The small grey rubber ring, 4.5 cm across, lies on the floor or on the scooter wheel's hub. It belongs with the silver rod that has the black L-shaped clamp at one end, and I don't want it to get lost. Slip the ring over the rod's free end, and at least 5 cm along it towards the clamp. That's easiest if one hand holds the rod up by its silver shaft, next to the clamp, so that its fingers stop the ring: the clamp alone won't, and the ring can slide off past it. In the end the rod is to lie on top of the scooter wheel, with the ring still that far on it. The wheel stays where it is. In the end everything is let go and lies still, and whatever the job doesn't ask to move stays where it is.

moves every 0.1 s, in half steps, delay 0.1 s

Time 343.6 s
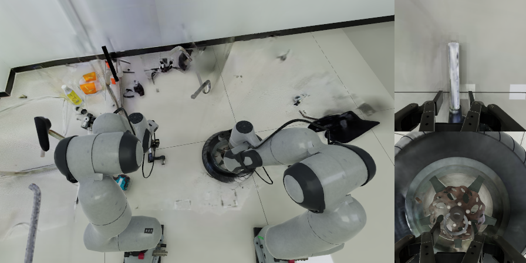C563 R548789355500600500593500538058e581635286 L432799371500600500598500518047e436640302

R497502508 L499494496
R497502508 L499494496
R497502508 L499494496
R497502508 L499494496
R497502508 L499494496
R497502508 L499494496
R497502508 L499494496
R497502508 L499494496
R498502507 L497494494
R498502507 L499496493
R497502506 L499498493
R497502506 L499498493
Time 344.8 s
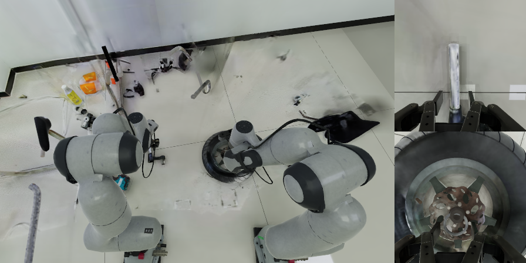C563 R548789355500600500593500538058e581635286 L432798371500600500598500518047e436640301

R497502506 L499500496
R497502506
R497502506
R497502506
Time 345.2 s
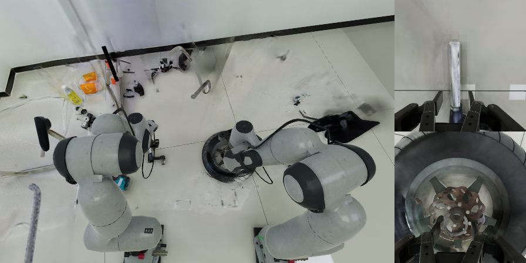C563 R548789355500600500593500538058e581635286 L432798371500600500598500518047e436640301

R497502506
R497502506500500500472 L500500500500500500460
R497502506500500500472 L500500500500500500460
R497502506500500500472 L500500500500500500460
R506502503497502500487 L500500500500500500468
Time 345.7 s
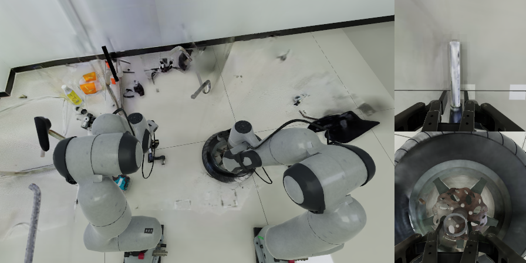C563 R546789355500600501592500539043e581635286 L432798371500600500598500518023e436640301

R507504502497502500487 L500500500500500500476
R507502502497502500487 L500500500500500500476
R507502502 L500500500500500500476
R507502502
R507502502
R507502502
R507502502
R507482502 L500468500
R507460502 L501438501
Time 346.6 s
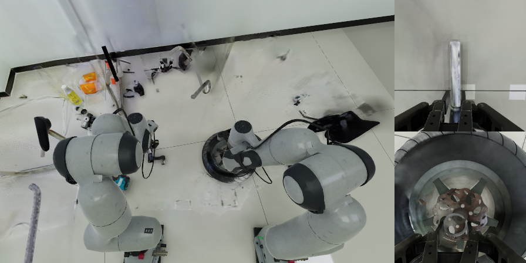C563 R546789355500600501592500539043e581635285 L432798371500600500598500518023e436639299

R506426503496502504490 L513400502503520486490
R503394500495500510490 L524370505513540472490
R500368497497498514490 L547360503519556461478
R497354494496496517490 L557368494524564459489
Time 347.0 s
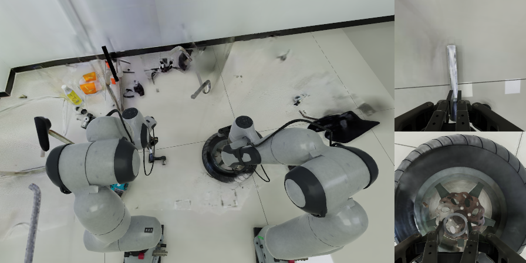C563 R545778358496600499593504536043e581632279 L437781372515599502599485501000e436634288

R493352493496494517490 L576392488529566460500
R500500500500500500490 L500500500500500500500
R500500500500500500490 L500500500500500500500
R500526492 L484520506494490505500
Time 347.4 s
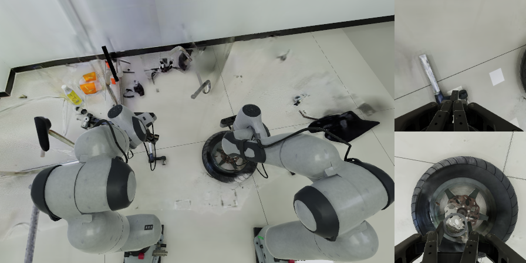C563 R545769360494600501593506536043e582630272 L444772370527596506595474485000e437630278

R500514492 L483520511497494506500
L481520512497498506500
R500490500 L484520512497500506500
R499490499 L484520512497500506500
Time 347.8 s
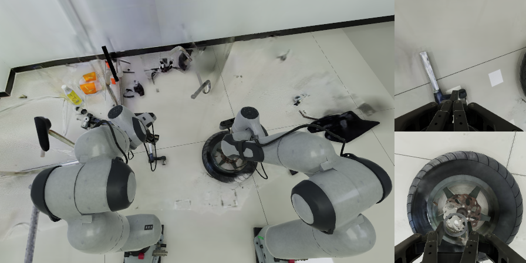C563 R545772360494600499593506536043e582631275 L444772370527596506596474487000e437630278

R500492497 L484518512497500506500
R502492496 L485516514
R503494494 L489512518
R500494494 L494506517
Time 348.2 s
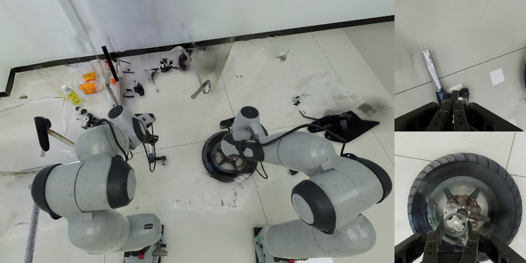C563 R545772360494600499593506535043e582631275 L442774370526597504596475488000e436630279

R500494494 L498502513
R500494494 L500500506
R502494493
R503496492 L500496497
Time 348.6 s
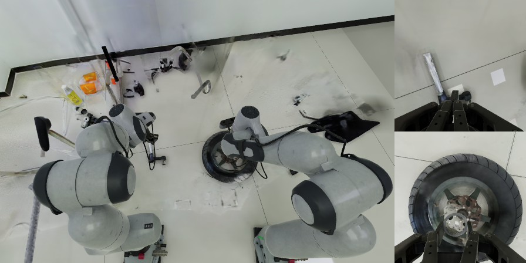C563 R544771360493600499593507536043e582631274 L442775372525597504596476487000e436631281

R503500494 L500496497
R503502494 L500496497
R503504494 L500496497
R502504496 L500496497
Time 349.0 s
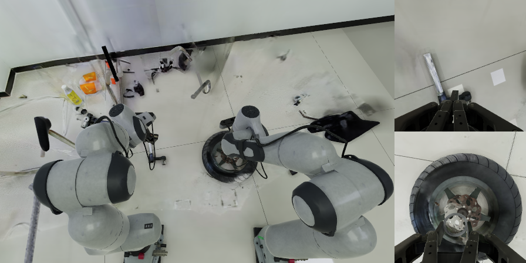C563 R545771359493600499593507536043e582630274 L442775372525597504596476487000e436631282

L500496497
L500496497
L500496497
L500496497
L493506495500494506540
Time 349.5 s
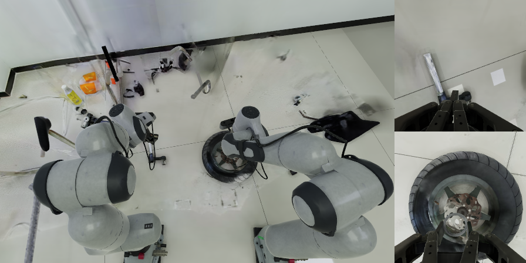C563 R545771359493600498593507536043e582630274 L442775372525597504596476487000e436631282

L483514494497488511540
L473528492494480517540
L468544489491474522535
L468558489490470525522
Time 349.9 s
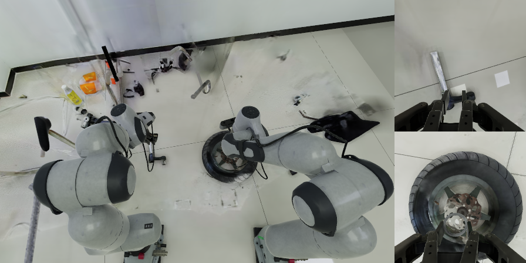C563 R545771359493600498593507536043e582630273 L437776371515599504599485498042e436631283

L471568492490468525509
L478572493492470524500
L483570496494474520500
L490568498495482513500
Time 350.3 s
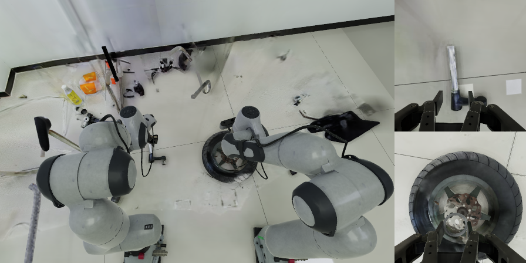C563 R545771359493600498593507536043e582630273 L434784370501600502599498514047e435633288

L493564501497490506500
L494550503
L493546504
L494542505
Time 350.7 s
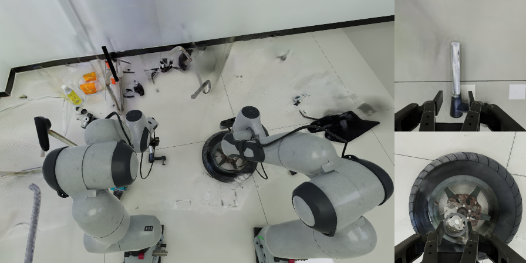C563 R545771359493600499593507536043e582630273 L433790369500600501599500517047e435635292

L495534507
L495534507
L497534508
L495532507
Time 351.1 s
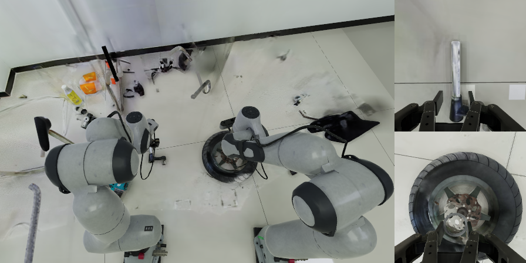C563 R545771359493600499593507536043e582630273 L433792369500600502599499517047e435636295

L495532507
L495534507
L495532507
L495530507
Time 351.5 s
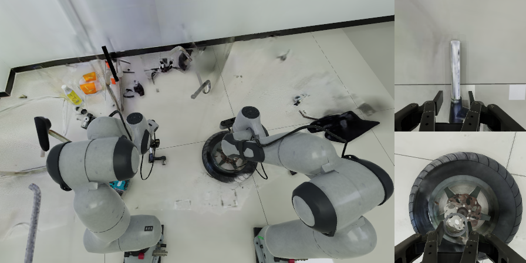C563 R545771359493600499593507536043e582630273 L433795369500600501599499517047e435637297

L495528507
L495526507
L495524507
L494524505
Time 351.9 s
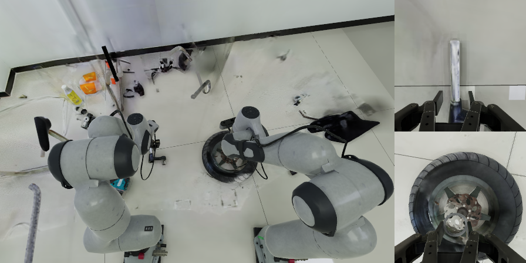C563 R545771359493600499593507536043e582630273 L433796370501600501599499517047e435638298

L496522504
L496520504
L496520504
L494518505
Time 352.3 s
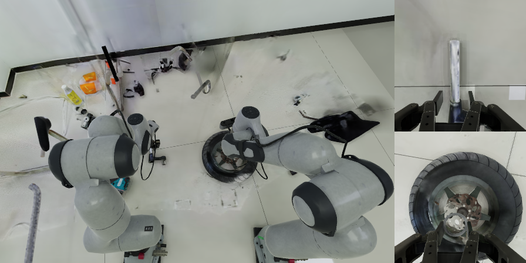C563 R545771359493600499593507536043e582630273 L434796370501600501599499517047e435639299

L494518505
L496516504
L498514504
L500508503
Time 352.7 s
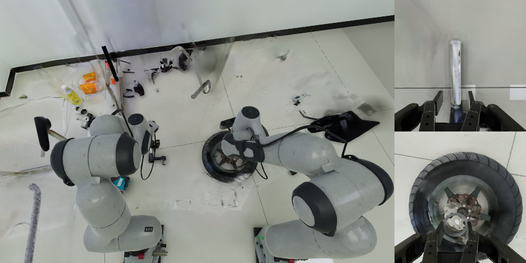C563 R545771359493600499593507536043e582630273 L433798370500600501599500517047e435639300

hold
hold
L499494499
L499494499
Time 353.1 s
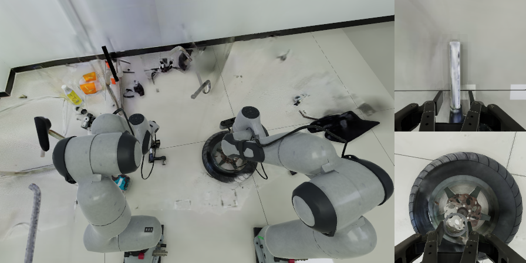C563 R545771359493600499593507536043e582630273 L433799371500600501599500517047e435640301

L500494497
L500494497
L500494497
L500494497
L500494497
L500494497
L500494497
L500494497
L500496497
L499496496
L500498494
L500500494
L499500493
L499500493
L500500494
